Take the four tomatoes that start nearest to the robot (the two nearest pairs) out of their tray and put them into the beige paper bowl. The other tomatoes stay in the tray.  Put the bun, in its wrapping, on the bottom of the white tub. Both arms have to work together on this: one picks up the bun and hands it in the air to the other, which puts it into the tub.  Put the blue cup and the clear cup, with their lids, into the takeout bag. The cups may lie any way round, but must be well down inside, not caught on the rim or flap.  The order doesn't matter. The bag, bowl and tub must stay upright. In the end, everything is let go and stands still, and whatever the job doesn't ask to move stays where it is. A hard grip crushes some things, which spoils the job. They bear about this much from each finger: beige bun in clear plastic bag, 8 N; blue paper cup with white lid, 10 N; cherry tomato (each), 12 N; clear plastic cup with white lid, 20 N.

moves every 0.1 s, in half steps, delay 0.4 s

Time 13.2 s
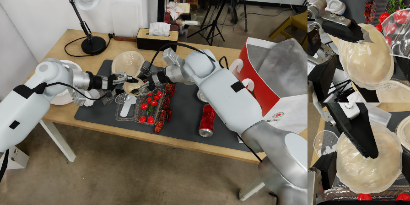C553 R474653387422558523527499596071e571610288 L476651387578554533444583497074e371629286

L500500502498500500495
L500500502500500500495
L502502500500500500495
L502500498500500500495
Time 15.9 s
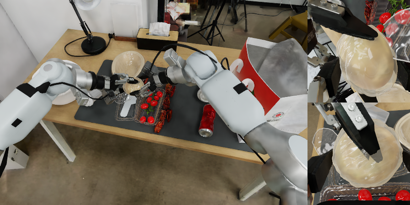C553 R478653387424558527533499595087e574612285 L476652388577554533444583495059e370626287

R549498488500526492500e548464468 L426496526495486503500
R552502493501524485500 L430496525495486503500
R553504499500526482500 L428494527494486501500
R556504503498526480500e522396498 L428492527494484501500
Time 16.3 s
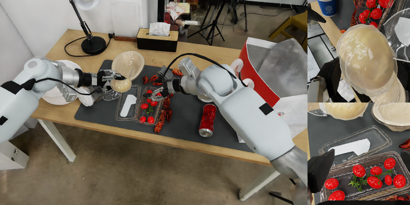C553 R492652384433559544553498585087e589616274 L462652393573557538444582486059e366622284

R559504508497528476500e507386507 L426494528495484503500
R564504513498530472500 L428494525496486503500
R560506512497530474500 L428494527496486501500
R553508511497528476500e471416520 L426494526494484501500
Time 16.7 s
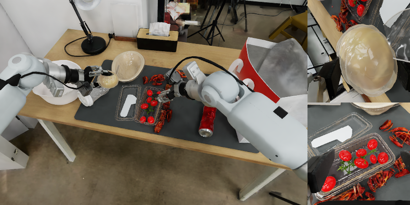C553 R503653384448565556569493572087e596605270 L448651397568560542444580477059e363619282

R556506515497530476500e466430521 L428494525494484501500
R556504515499532478500 L426494526494484501500
R552508514500534480500 L426498526493484504500
R549512512498536482500e457474529 L426500526493484504500
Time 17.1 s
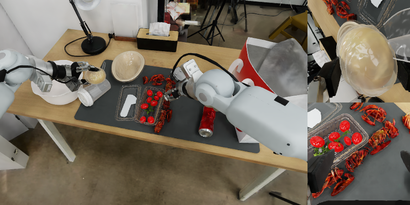C553 R517655386474573563582483555087e595587272 L434650402563562546446578469059e361616280

R543514512499534486500e450466533 L428502525494482501500
R548506517503536483500 L427508523492482502500
R552508516501538485500 L427514521490482502500
R542512514501536487500 L429518523490480502500
